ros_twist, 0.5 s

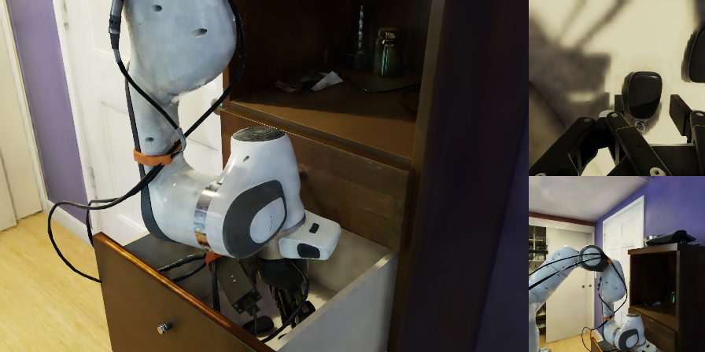R 518 -112 -90, 15 -9 -98, 35 94 -3, 46. Camera 28 -562 512, 61 65 -45, 73 -69 0

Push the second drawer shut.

twist: {linear: {x: -0.026, y: 0.017, z: 0.189}, angular: {x: 0.00, y: 0.00, z: -0.01}}
gripper: {position: 0.047}
